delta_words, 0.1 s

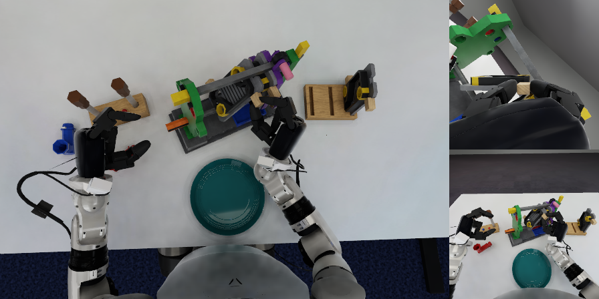R 75 534 206, -66 -13 74, 55 -75 36, 17, tips -12 69 124, -12 95 121, -48 41 56. L -153 504 137, 83 30 47, -18 -65 74, 44, tips 11 50 125, 12 103 132, 47 35 55. Camera 692, 1 98 20, 100 -1 0

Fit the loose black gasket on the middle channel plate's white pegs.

R right 3 up 2 away 1 tipaway 3 tipright 8 close 17t500500500i500500500 L right 0 tipaway 0 open 6t500501500i500500500
